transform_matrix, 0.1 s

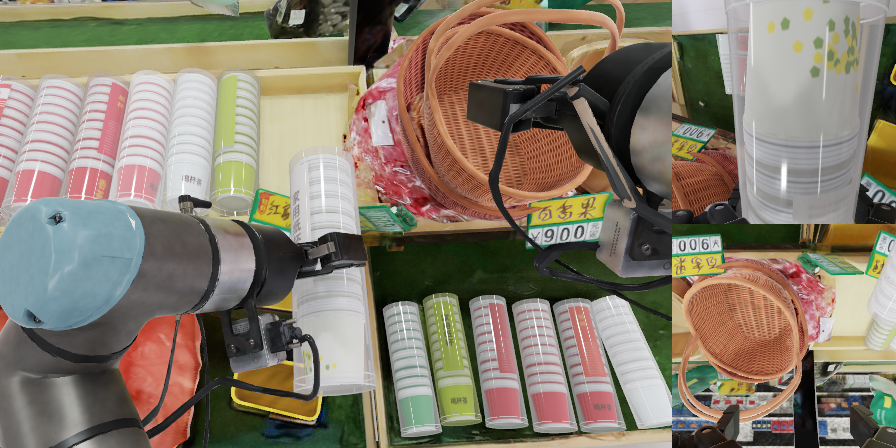R 395 -165 807, 85 0 -53, 0 100 0, 87. L 359 15 595, 40 -52 -76, 7 84 -54, 80. Camera 94 21 1046, 59 -3 -81, -6 -100 0
right matrix: -0.531 -0.002 0.848 0.395 -0.002 1.000 0.002 -0.165 -0.848 0.000 -0.531 0.807; gripper: 0.087
left matrix: -0.912 0.067 0.404 0.359 -0.167 0.840 -0.516 0.015 -0.375 -0.538 -0.755 0.595; gripper: 0.080

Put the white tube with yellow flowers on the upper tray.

right gripper: 0.088
left matrix: -0.911 0.076 0.406 0.473 -0.155 0.849 -0.506 -0.008 -0.382 -0.523 -0.761 0.619; gripper: 0.039
